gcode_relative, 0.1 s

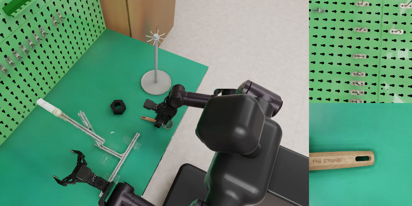R 415 -237 20, 30 6 -95, 11 -99 -2, 50. L 631 264 327, 100 5 7, 4 -100 4, 112. Camera 125 341 1323, 24 -46 -86, -88 -47 0

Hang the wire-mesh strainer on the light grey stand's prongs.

T1 G91 G1 X2.0 Y-1.7 Z0.7 A-0.5 B0.0 C0.5 S8.6
